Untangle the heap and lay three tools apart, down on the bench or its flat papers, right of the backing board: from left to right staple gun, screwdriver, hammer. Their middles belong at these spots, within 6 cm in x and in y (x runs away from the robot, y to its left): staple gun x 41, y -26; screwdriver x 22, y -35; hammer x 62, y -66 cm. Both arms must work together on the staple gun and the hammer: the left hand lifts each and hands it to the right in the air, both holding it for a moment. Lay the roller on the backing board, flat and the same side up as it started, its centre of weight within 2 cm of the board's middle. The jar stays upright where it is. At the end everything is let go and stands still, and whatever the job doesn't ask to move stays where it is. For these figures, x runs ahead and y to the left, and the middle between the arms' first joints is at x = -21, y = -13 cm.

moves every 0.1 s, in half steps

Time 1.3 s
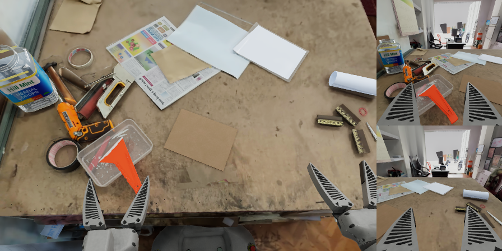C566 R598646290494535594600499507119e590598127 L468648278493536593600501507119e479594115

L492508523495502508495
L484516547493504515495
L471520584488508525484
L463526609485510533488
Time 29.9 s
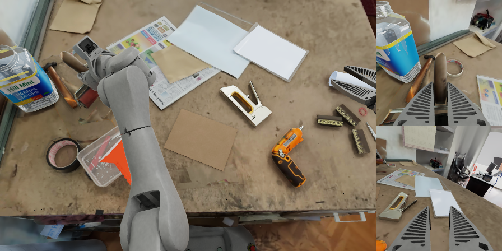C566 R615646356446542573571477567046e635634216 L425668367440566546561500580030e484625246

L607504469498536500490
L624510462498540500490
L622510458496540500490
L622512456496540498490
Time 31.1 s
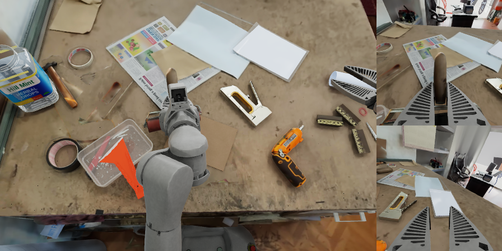C566 R615646356446542573571477567046e635634216 L499669344489566574599500515030e483643214

L607528441498528502490
L603530447498526500490
L597530450498524500490
L559548467498514500490
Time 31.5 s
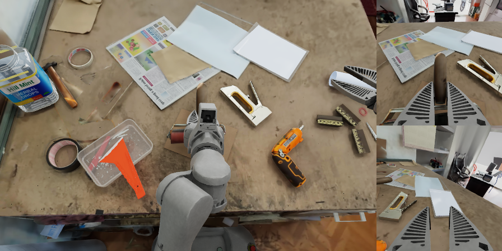C566 R615646356446542573571477567046e635634216 L519673335502566575600500498030e481645207

L530564482498508500490
L505562488
L501552492
L501538494
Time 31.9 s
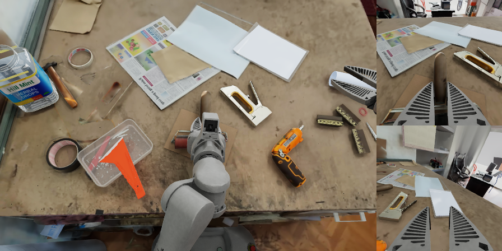C566 R615646356446542573571477567046e635634216 L521683334503566575600500495029e476645204

L503530494
L500518496
L501510494
L503508494
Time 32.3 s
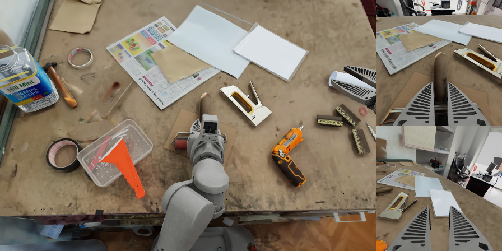C566 R615646356446542573571477567046e635634216 L521685333503566575600500495029e475645204

L503508494
L502506496
L502506496
L502506496
L502504496
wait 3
L500500500500500500520
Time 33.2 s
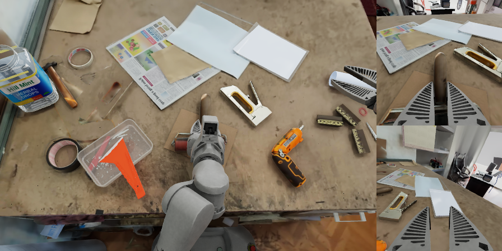C566 R615646356446542573571477567046e635634216 L521686333503567575600501495029e475645203

L500500500500500500520
L500500500500500500518
hold
hold
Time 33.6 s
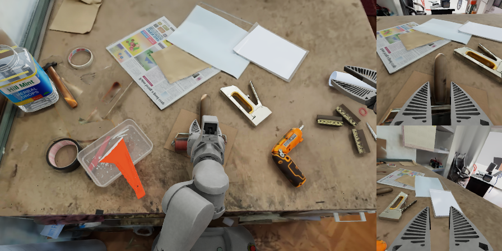C566 R615646356446542573571477567046e635634216 L521685333503567575600501495047e475645203

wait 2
L500476496
L501452494
L486426499502496498500
L472408502506494499500
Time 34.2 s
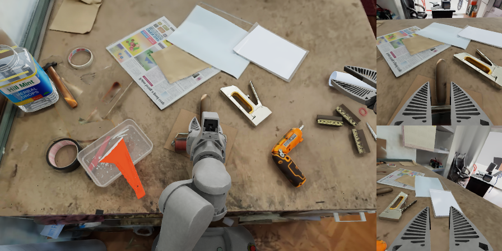C566 R615646356446542573571477567046e635634216 L521678332503567574600501496047e478645204

L432430518512486501496
L395460533518478504500
L372478537522474504494
L373486533522474504500
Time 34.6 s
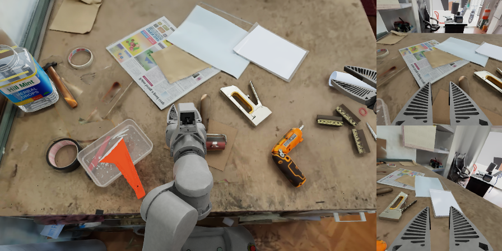C566 R615646356446542573571477567046e635634216 L499666338490556582599501512041e473645201

L369490529516474503495e474500472
L372496523512474503500e488500479
L376500518508474501500
L374504513504474500500
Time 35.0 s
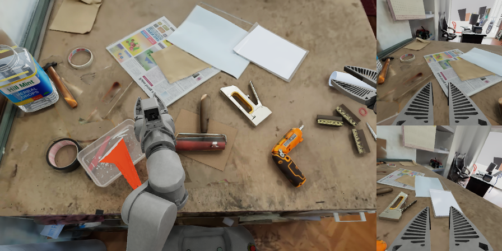C566 R615646356446542573571477567046e635634216 L473665343473549583595501530036e469645197

L371504507498474500500
L369504505496474498500
L375510503494474496500
L377516504492476495500e511498535
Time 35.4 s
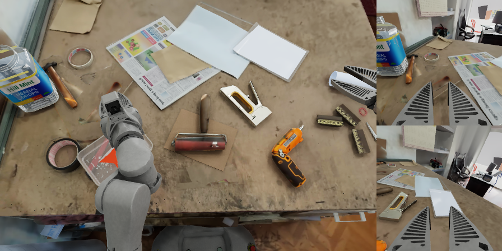C566 R615646356446542573571477567046e635634216 L445667343459552575588501547036e469644200

L379524510492478495500e503496540
L384530514495480494500
L390534517495484494500
L396534519494486496500
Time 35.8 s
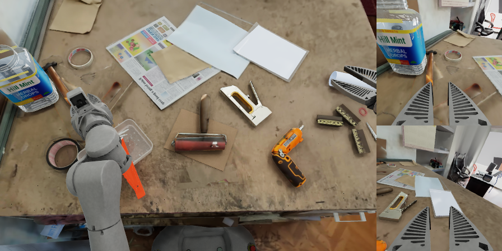C566 R615646356446542573571477567046e635634216 L421675345451557566581501559036e467643208

L420522515496490498500
L445512513498492498500
L471504508
L490498505
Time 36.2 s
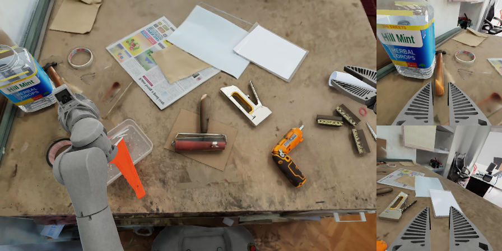C566 R615646356446542573571477567046e635634216 L412678346449559563578501563036e464641212

L496498502
L496498502
L496498502
hold
hold
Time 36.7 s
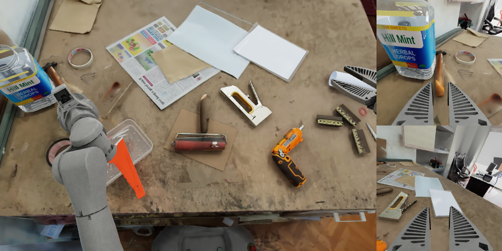C566 R615646356446542573571477567046e635634216 L411677347449559563578501563036e463641213

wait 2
L491512511
L482524523
L473530530
L471530534
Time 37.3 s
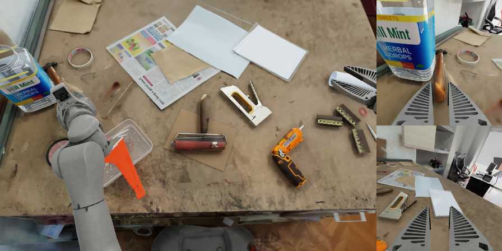C566 R615646356446542573571477567046e635634216 L408683351449559563578500563036e461639215

L480522526
L487512517
L493508509
L495508508
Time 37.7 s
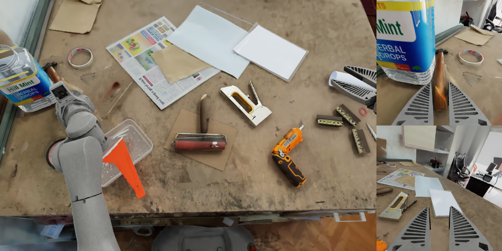C566 R615646356446542573571477567046e635634216 L405686354449559563578500563036e459638218

L497508508
L496506506
L498502504500502502464
L500502502500502500464
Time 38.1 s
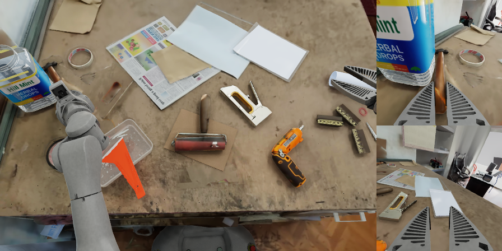C566 R615646356446542573571477567046e635634216 L404687356449559563578500563026e458637218

L502502500500500500475
L502502498500500502475
L502502498500500502475
L504490500
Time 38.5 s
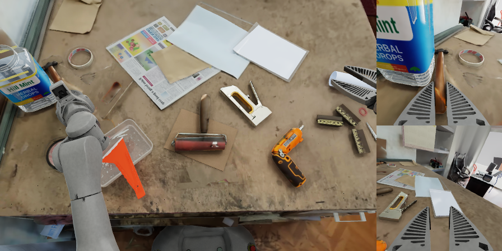C566 R615646356446542573571477567046e635634216 L404687356449558563578500562026e459637218

L508478505
L517464513
L524456522
L535446531
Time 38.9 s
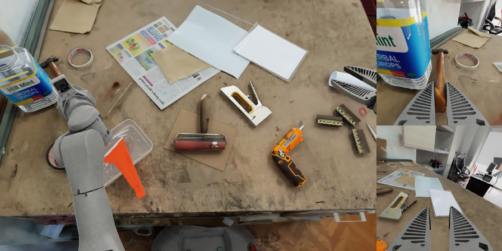C566 R615646356446542573571477567046e635634216 L407682357449559563578501563026e460637221

L543440536
L537446533
L528460524
L515476513
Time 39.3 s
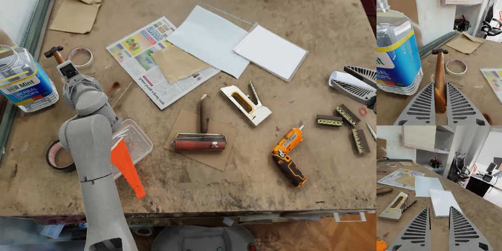C566 R615646356446542573571477567046e635634216 L413674362449559563578501563026e463635227

L505488506
L500492502
L500494502
L500494502
L500494502
L500496500
hold
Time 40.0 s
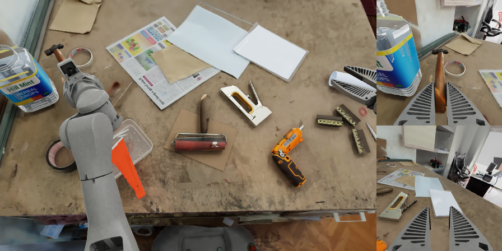C566 R615646356446542573571477567046e635634216 L414672363449558563578500562026e463635228

hold
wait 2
R492500499502496498500 L518496500502510502490
R486500499504494496500 L534492499503518506490
R474500498504492494500 L557494495505532512490
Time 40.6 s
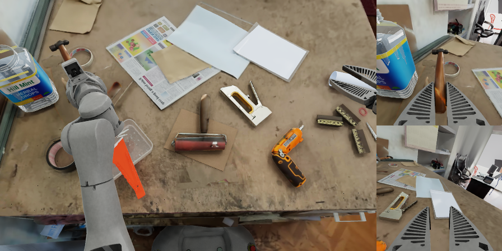C566 R613645356444542572569475568046e635633216 L420670364453555569584502555026e461636223

R470500497505490492500 L575494492506542519490
R460498497509486489500e516490495 L577492489508546521490
R454496496509484489500e520488496 L577490487508546521490
R452498496509482487500 L575488486508546523490
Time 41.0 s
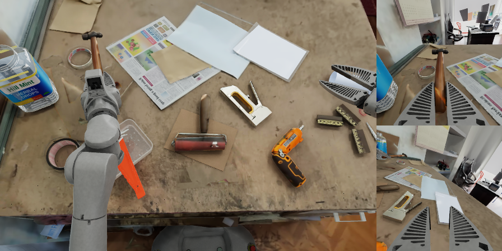C566 R605645355440542568560466573046e637632216 L438666364473545585596512525026e450636209

R448496498511482487500 L577488489508546523490
R448494498513482487500 L577486491508546523490
R448494498511480487500 L581484491508548521490
R448494498511480487500e515486513 L581482491508548521490
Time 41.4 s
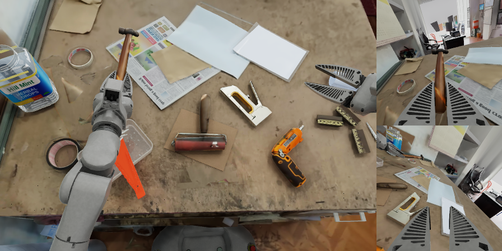C566 R595645354436542564548457577046e637632217 L455663363494538592597524496026e438630201

R448492500513482485500e515486513 L581482491510548523490
R448492498513482487500 L583482493510548523490
R448492498511480487500 L579486493508548521490
R448492500511480487500 L579484495508548521490
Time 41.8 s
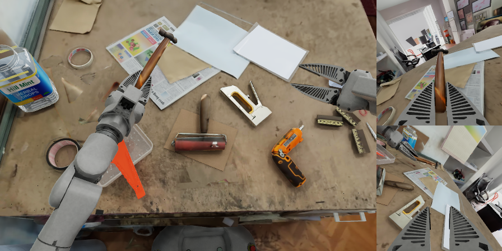C566 R582644353431544557530446578046e639629221 L476660360525533591583541462026e428621201

R450492502513482485500 L579478497512546521490e478468526
R448492500513482485500 L578476499512546521490e485472535
R446492497511480487500e508484527 L580476499510548521490
R448490498511480487500e508482529 L576470500510548521490
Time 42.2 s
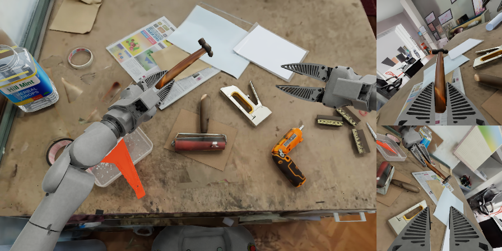C566 R570644352427547550514438577046e639627226 L495658358551533580558555440026e426615209

R454486502513482487500 L576466502512546521490
R455488504513484489500 L576466504512546521490
R460492503511486489500 L578466505512546519490
R466494501509488491500 L576462506513544517490
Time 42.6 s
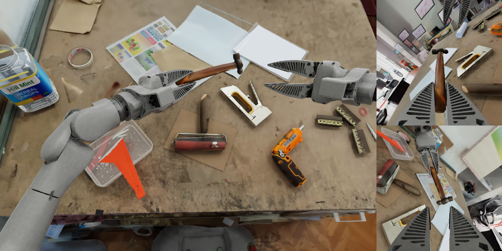C566 R562643352426549546500432573046e638626231 L513655356570537561526565429026e427610223

R470494499507490493500 L574462506513542517490
R478496500504492494500e507488515 L553464509509532513490
R484496499504494496500e509486511 L537468509507522507490
R496492504 L515482507504510502490
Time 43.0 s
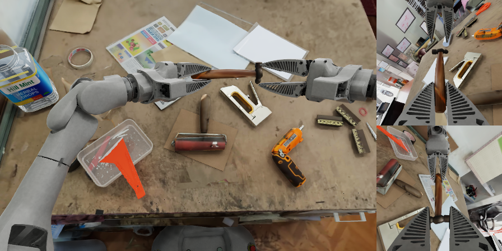C566 R558643352426550544494429571046e639624234 L523651356578541547506571429026e431606235

R498496500 L504490504
L498496502
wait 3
R487510509
R478524518
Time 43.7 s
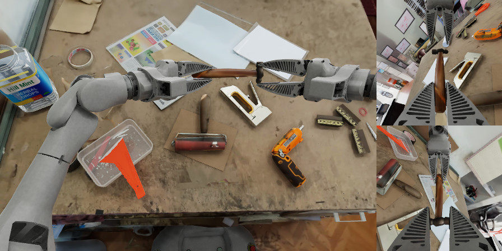C566 R556644353425550544494429571046e638624235 L523651356578541547505571429026e432606236

R474532528
R469532531
R476522524
R483510517
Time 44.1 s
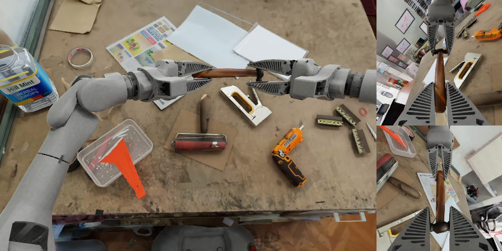C566 R551650357425550544494429571046e633626238 L523651356578541547506571429026e432606236

R485508513500500500494
R485510511500500500494
R493506507500500500460
R498502504500500500460
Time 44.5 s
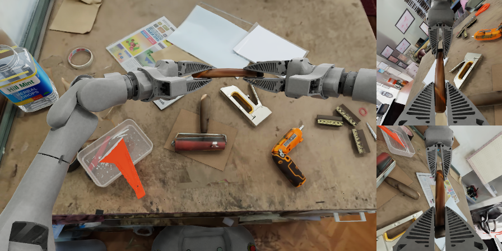C566 R549651359425550544495430571022e631626240 L523650356578541547506571429026e432606236

R500500502500500500479
R500502500500500500479
R500502500500500500479
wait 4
L500500500500500500520
L500500500500500500520
L500500500500500500518
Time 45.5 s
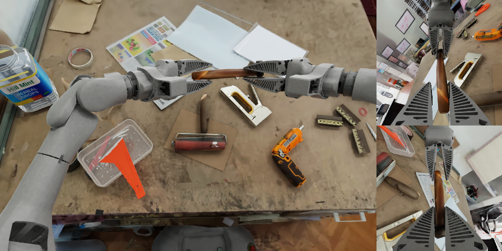C566 R549651359425550544495430571022e631626240 L523650356579541547506571429042e432606236

L500502500500500500505
hold
hold
hold
L487494493
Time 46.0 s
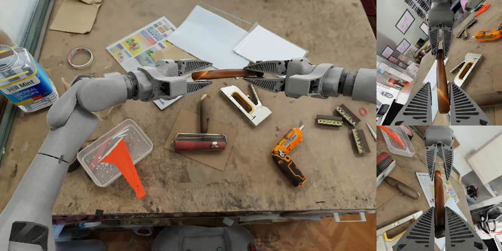C566 R549651359425550544495430571022e631626240 L523650356579540547506571429044e432606236

L473488486
R515502509498510504490 L456484472
R533504517494518505490 L447482463
R560508529489532511490 L455488466
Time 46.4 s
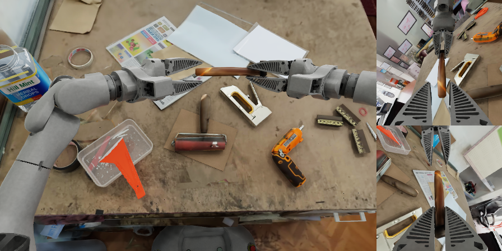C566 R553652362428549549503431573022e631628237 L515644352579540547507571430044e427603231

R575510539487542517490 L468496473
R583518537484546519490 L485502483
R583520537484548519490 L495504492
R583520537482548519490 L501504494
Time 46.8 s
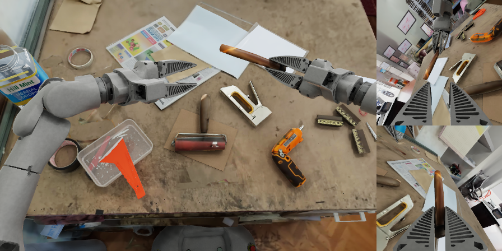C566 R571654371441546566536441573022e631631230 L512644350578540547506571430044e425602228

R581518537482546521490 L501504494
R583514539484546521490 L500504496
R583514539484548519490 L500502496
R583512541484548519490 L500502496
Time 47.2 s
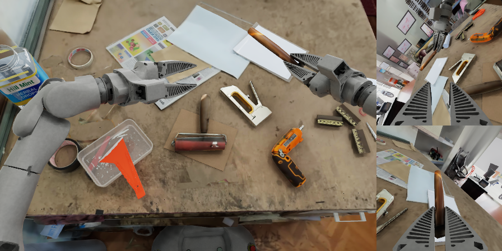C566 R589658379460548578566456561022e626635229 L512644349579540547506571430044e425602228

R583510541484548521490
R583504543486548521490
R583506543486546521490
R582508545486546521490
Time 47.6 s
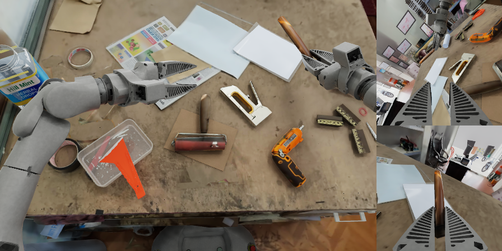C566 R607661387481553583588472538022e616635236 L512644349579540547506571430044e424602228

R582506545486548519490
R580504545486548519490
R582504545486548521490
R580504545486546521490
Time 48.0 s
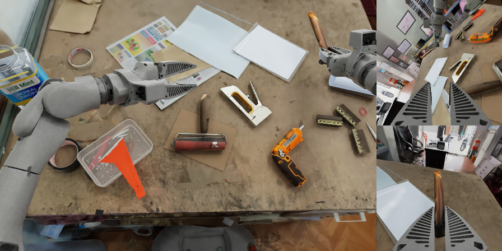C566 R625665395502560580599487507022e604628250 L512644349579540547506571429044e424602228

R578504545484546519490
R571506544486544519490
R561508543489540517490
R537524533493526511490
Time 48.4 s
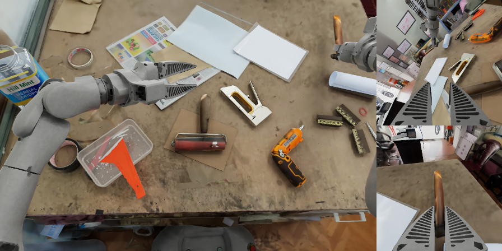C566 R641670402517569570598498478022e596613266 L512644349579540547506571429044e424602228

R518534526497514508490
R509558511500506504490
R504568504
R500562500
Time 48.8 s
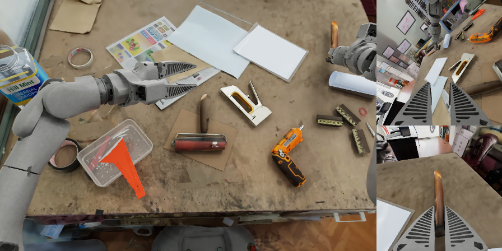C566 R642681404519570569597500474021e595609270 L512644349579540547506571429044e424602228

R500552498
R504532500
R504522500
R504506502
